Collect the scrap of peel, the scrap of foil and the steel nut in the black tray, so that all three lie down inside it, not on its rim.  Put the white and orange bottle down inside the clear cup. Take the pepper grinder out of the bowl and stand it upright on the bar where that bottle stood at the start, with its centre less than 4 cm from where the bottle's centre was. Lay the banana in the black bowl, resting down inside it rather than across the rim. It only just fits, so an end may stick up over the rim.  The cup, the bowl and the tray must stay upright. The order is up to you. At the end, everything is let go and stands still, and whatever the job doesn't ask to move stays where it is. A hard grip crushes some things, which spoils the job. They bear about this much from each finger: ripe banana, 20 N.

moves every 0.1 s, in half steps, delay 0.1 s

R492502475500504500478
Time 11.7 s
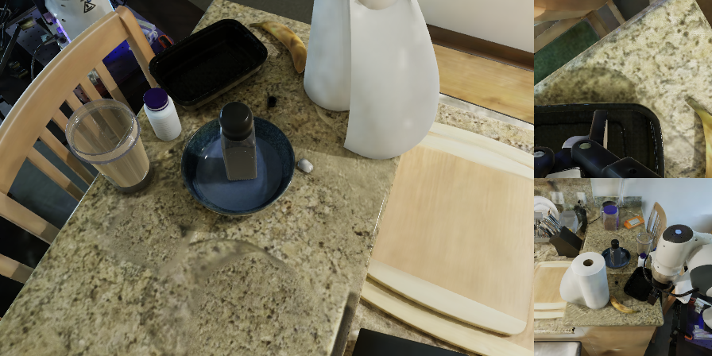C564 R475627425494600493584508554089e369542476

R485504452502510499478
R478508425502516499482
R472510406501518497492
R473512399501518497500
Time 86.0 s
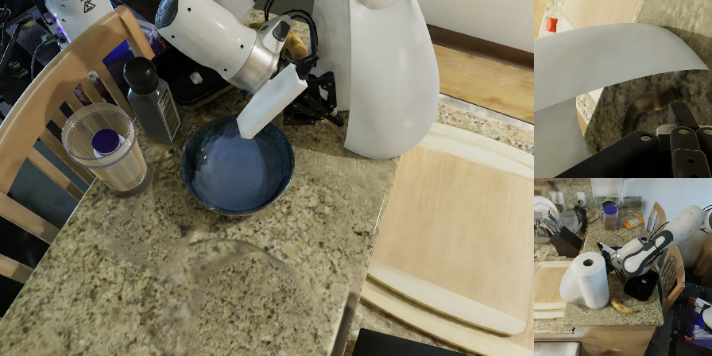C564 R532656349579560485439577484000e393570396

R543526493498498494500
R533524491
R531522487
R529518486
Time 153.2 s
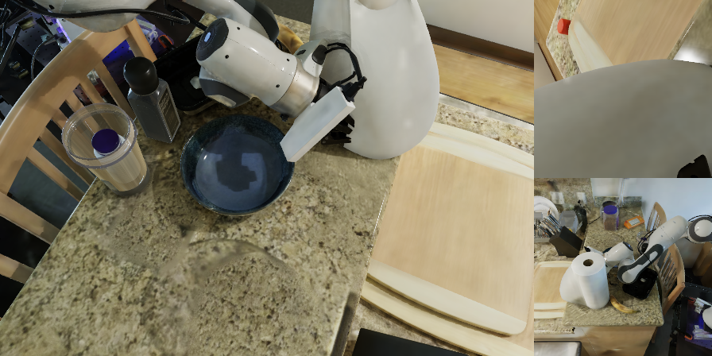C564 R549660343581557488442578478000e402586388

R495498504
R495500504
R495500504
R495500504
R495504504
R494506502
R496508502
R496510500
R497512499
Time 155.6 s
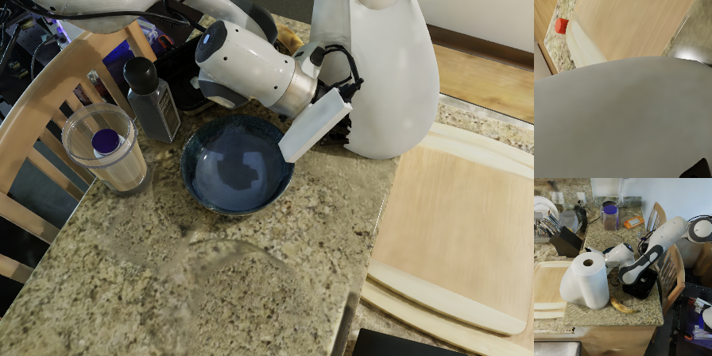C564 R549662344581557488442578478000e402586388

R493506505
R490506508
R487506510
R483506511
R478506515
R475506517
R473504518
R469504519
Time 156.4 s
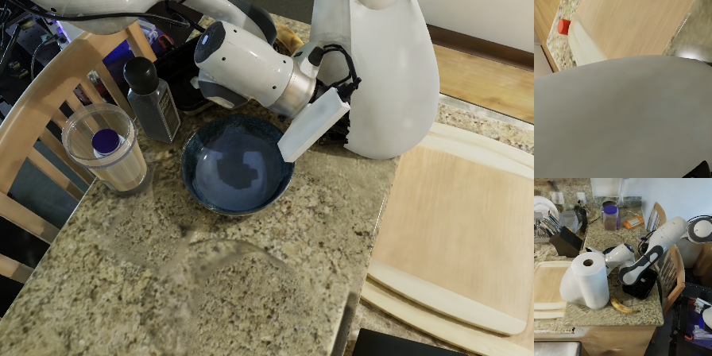C564 R548662344582556487443579478000e402587388

R465506521
R463504522
R461504525502500506500
R462504522503500507500
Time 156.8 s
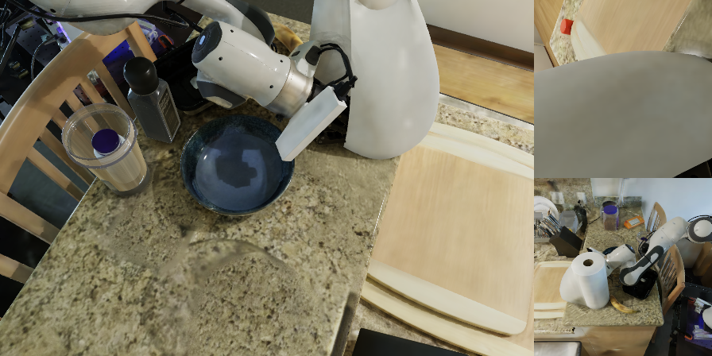C564 R548662345583555487444580477000e402586388

R465506521503500507500
R468506517503500507500
R469506515503500507500
R471506514503500507500
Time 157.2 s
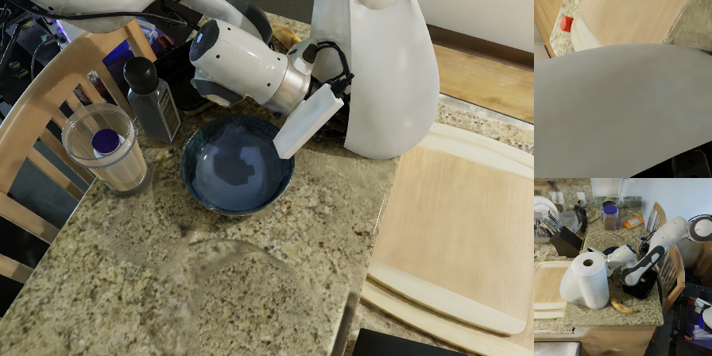C564 R547662346583555487444579477000e401585388

R471504514503500507500
R472506511503500507500
R476506510502500506500
R478506509502500506500
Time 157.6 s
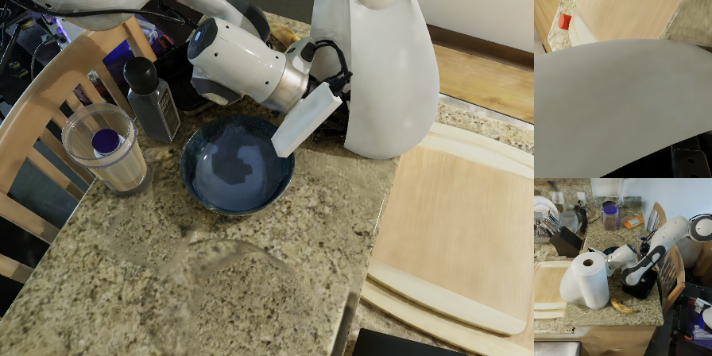C564 R546662346582556487443579477000e401585389

R482504508
R483504507
R485504506
R489504505
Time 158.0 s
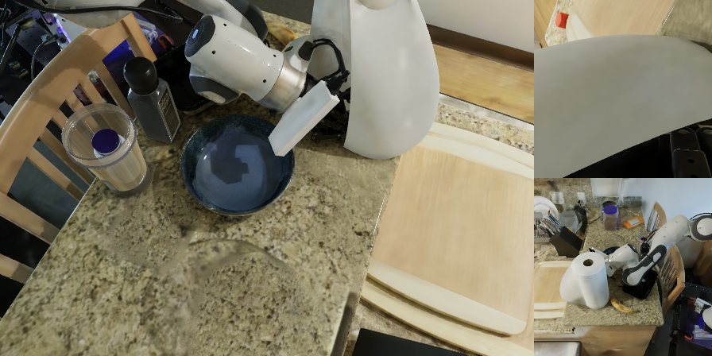C564 R544662347582556487442578477000e400583389

R491504504
R493504503
R493504505
R493504505
R493504505
R493504505
R493504505
R495504504
R495504504
R495504504
R495504504
R490504506
R486504508
R482504509
R480504510502500506500
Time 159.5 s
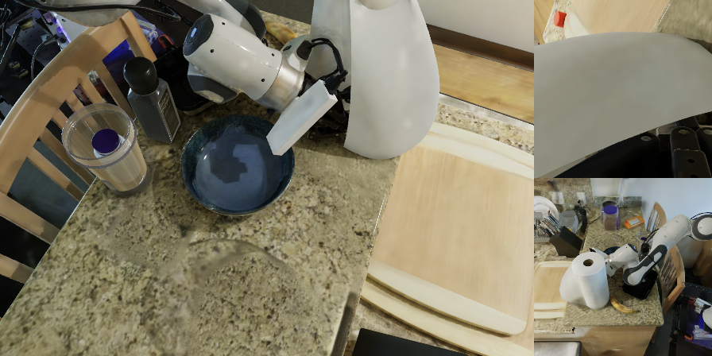C564 R544662347581557487442578477000e399583389

R479504511502498506500
R477504512502498506500
R478504514502498506500
R478506514503496507500
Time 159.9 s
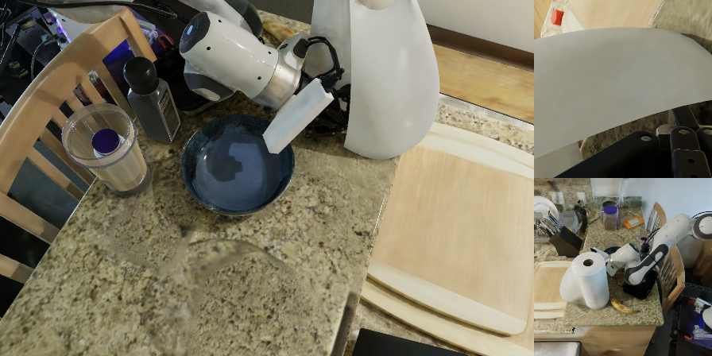C564 R542662348581557488441578477000e398581390

R478506514503496507500
R478506514503496507500
R481506512503496507500
R488506512501496508500
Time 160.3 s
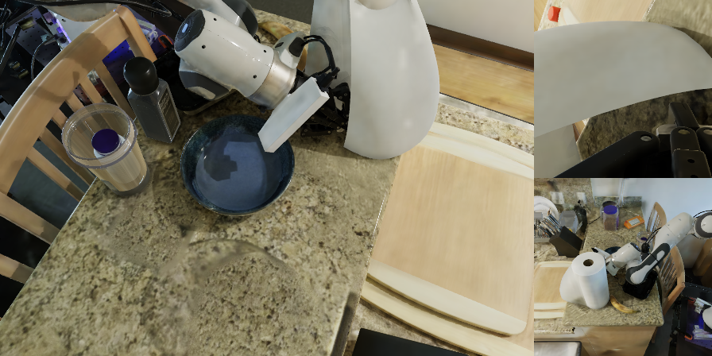C564 R540662348580558488441577478000e396580390

R491506510500496506500
R493506509500498506500
R493504509
R495504509
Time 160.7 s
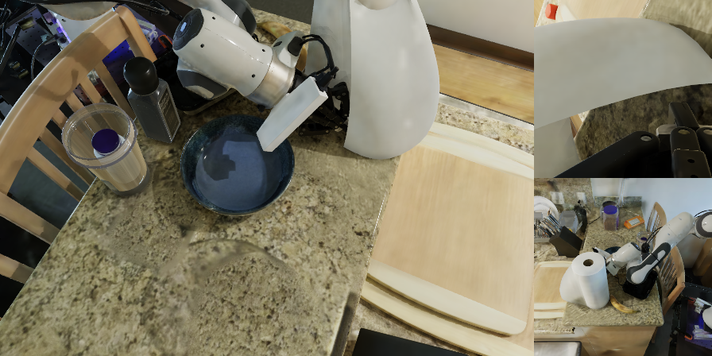C564 R539662349580559489440577477000e396580390

R494504507
R494504507
R496504506
R496504506
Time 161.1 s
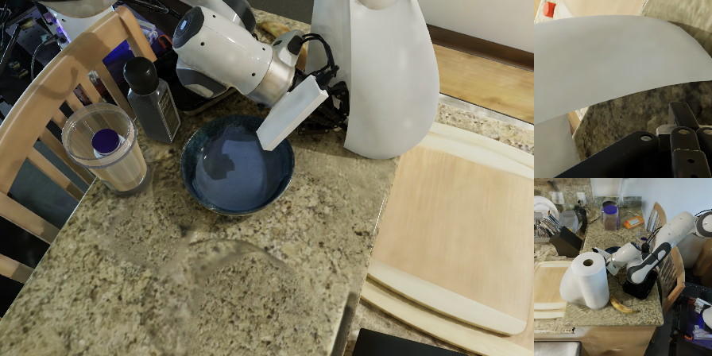C564 R539662349579560489439576477000e396579390

R498504505
R497504503
R499504503
R499504503
R499504503
R499504503
R499504503
R499504503
R499504503
R499504503
R493504505
R489504505502500504500
R484504504502500506500
R480504504503502507500
R477506503503502507500
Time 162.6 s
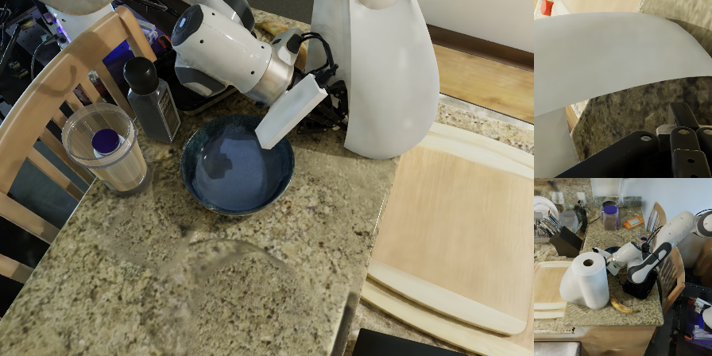C564 R538662349579561489439576477000e395578391

R477506503503502507500
R477506501503502507500
R476506499501504508500
R475506497502504510500
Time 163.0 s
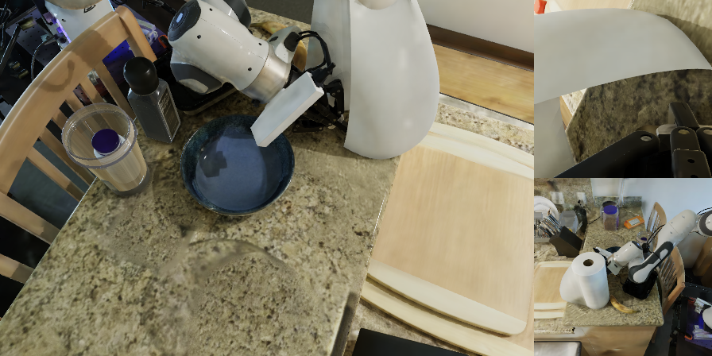C564 R536662350577562489437574478000e395576392

R474506495502504510500
R475506493502504510500
R475506491501506508500
R479506491502504506500
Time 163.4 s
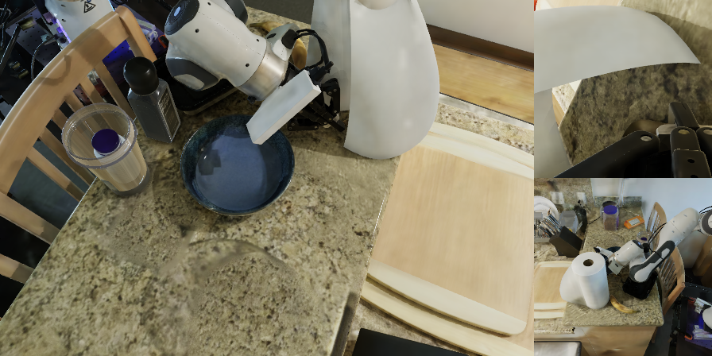C564 R533662350575565488434572479000e394574393

R485506491502504506500
R490506491
R492506492
R499496492
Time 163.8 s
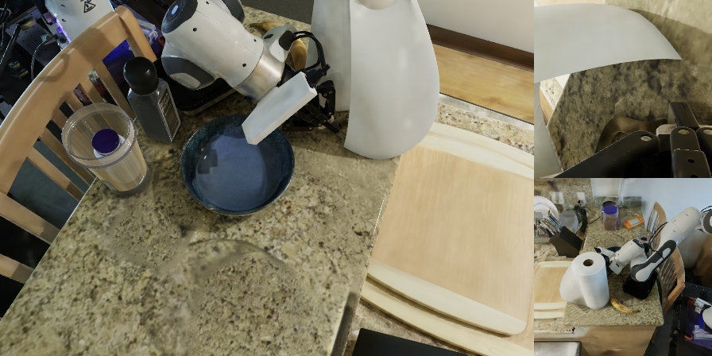C564 R531663350573567488432571480000e393573394

R499496492
R501496491
R501496491
R501496491
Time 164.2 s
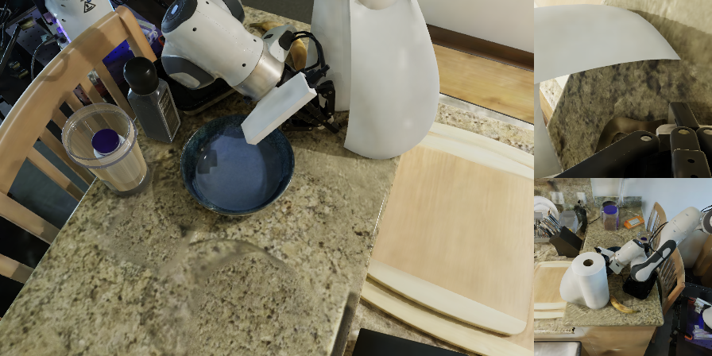C564 R531663350573567488432571480000e393572395

R501496491
R501496491
R501496491
R501496491
R501496491
R499488492507508501500
R495480493514514503500
R495474493523524503500
R496468495530530505500
R499464498534532503500
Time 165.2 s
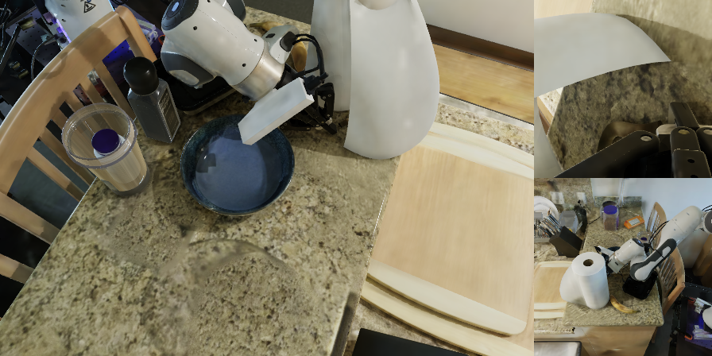C564 R530663349571570488430570491000e393571396

R503460501536534503500
R509456501535534501500
R513452501534534499500
R515448500533534497500
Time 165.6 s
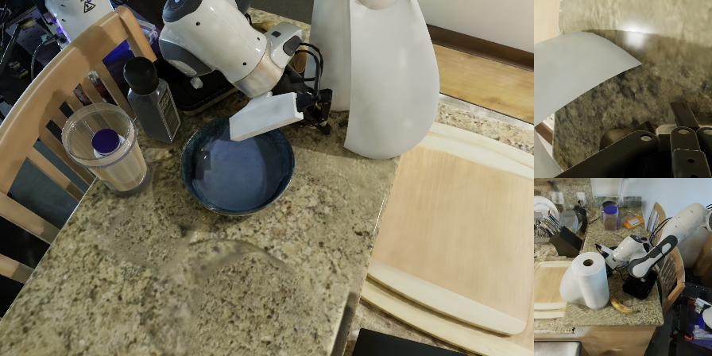C564 R527663350565575490427566517000e394567399

R519446499533534495500
R523446497533534495500
R524446495533534495500
R525446492533532495500
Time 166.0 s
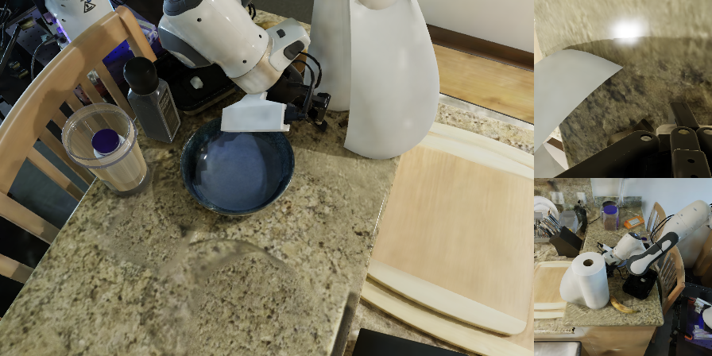C564 R525663351561579493430558541000e394564402

R527446491532532493500
R527446493530530494500
R529448492530530494500
R529448492530528494500
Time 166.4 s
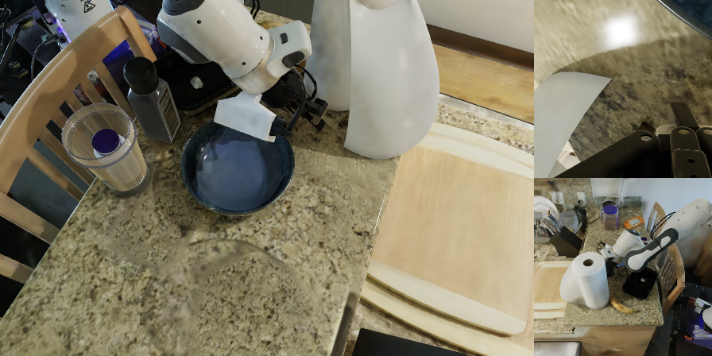C564 R523662351559581497437548561000e394563403

R531448491530526494500
R532450493529524492500
R534452493529524492500
R534454494529522492500
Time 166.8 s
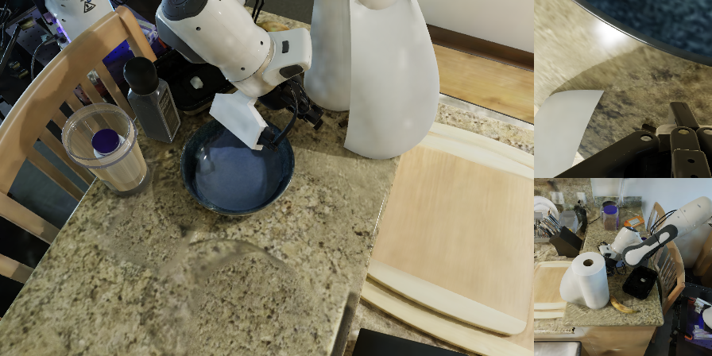C564 R522661351557582503446535576000e394562404

R536454494529520492500
R538456493529520492500
R542458491527520493500
R546462492528518495500
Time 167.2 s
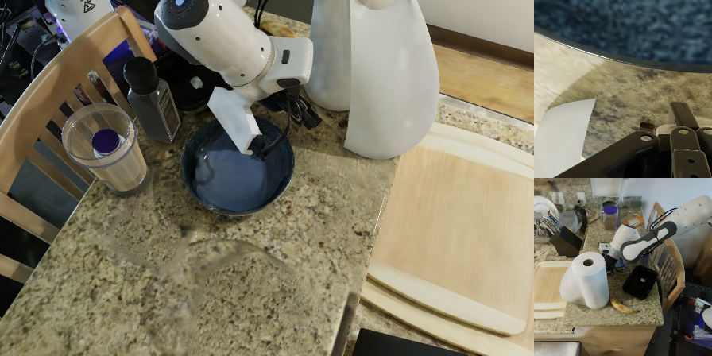C564 R521660352555583509454521586000e394562404

R551466492526518496500
R557472492524518495522
R562476492522516495522
R562478492517514493519
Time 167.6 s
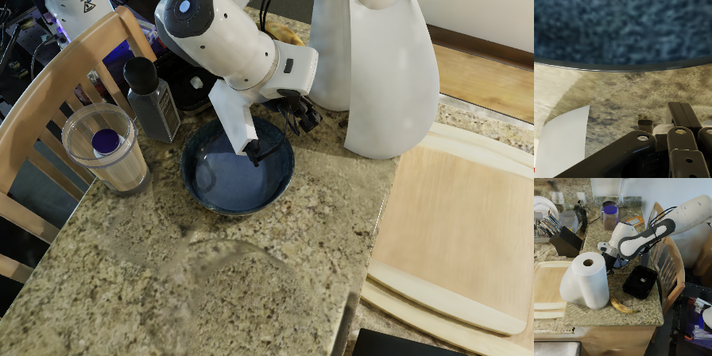C564 R522660353553583515462508592007e395563404

R561478490512512493509
R561480490510510492500
R560480488508510492500
R556478488505506491500
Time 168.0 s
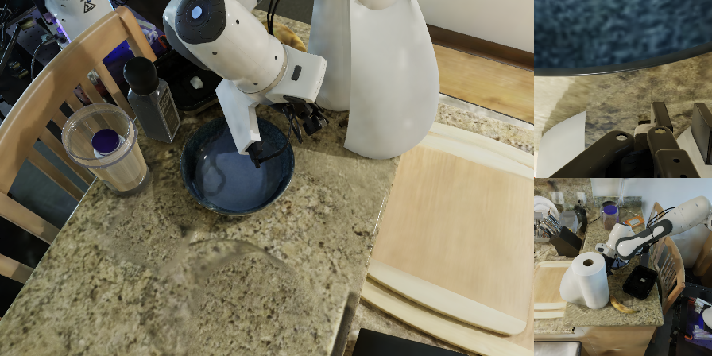C564 R524661355552583517468501595022e397564403

R550476486502504490500
R548474485500502489500
R545472483500500489500
R543472484500500489500
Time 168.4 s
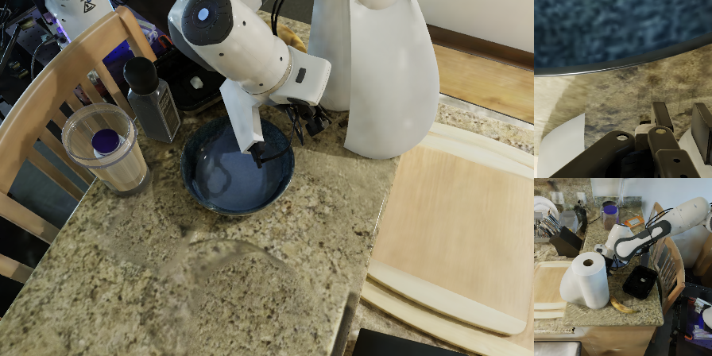C564 R525661355552584518470499595021e399565403

R543472484500500489500
R540476486500500489500
R530482488499500492500
R515490489
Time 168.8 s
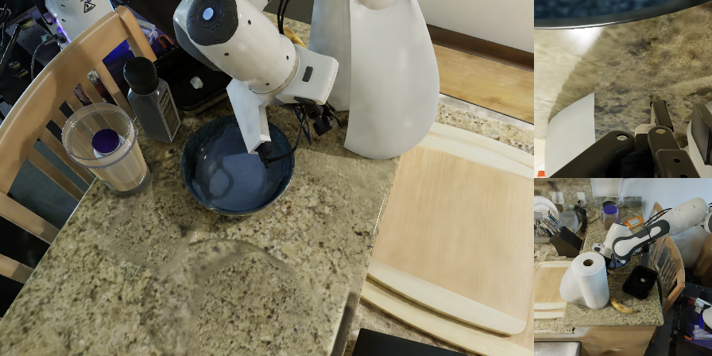C564 R529659354555582518470499596021e400566402

R506496493
R500498496
hold
hold
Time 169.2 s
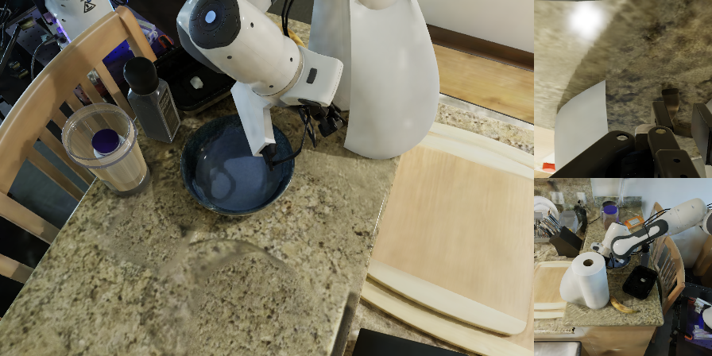C564 R531658353556581518471499596021e400567401

hold
hold
hold
hold
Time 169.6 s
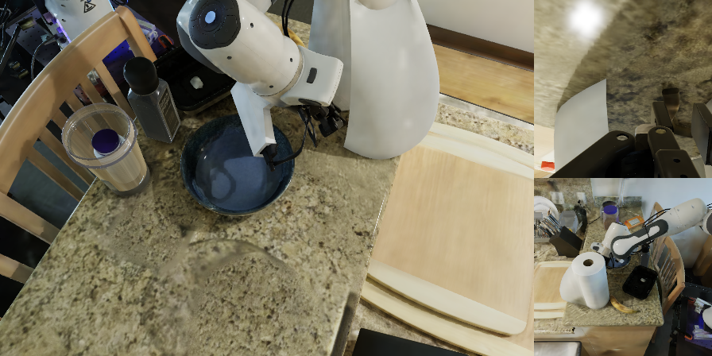C564 R531658353556581518470500595021e400567401

hold
R496500502
R496500502
R494502502
R500504504
R505506507
R509508507500498500500
R513510505
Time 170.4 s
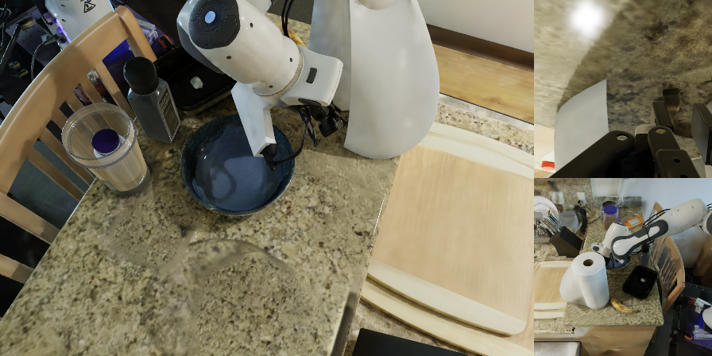C564 R531658353556581517470500595021e400567401

R517514504
R519518503500496500500
R519520503
R520522501
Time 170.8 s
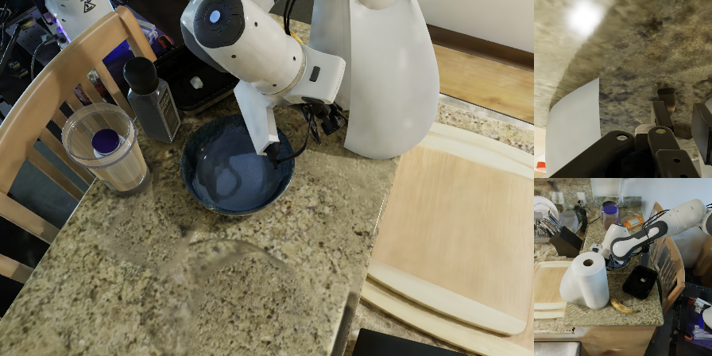C564 R532659355556581518469500595021e401567401

R520522496502496499500
R519522494
R516516491
R514512492
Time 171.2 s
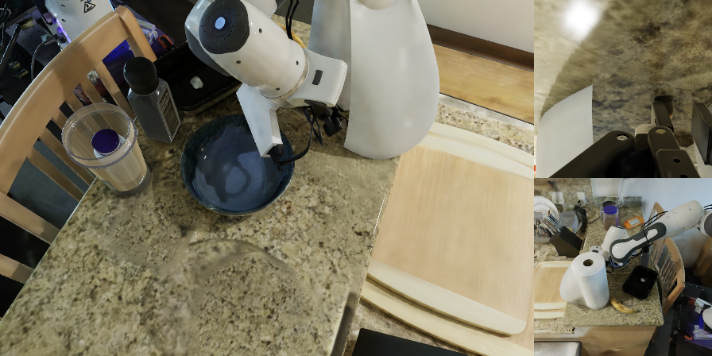C564 R533662355556581519468500595021e402569400

R514508492
R514506492
R512506493
R510506494
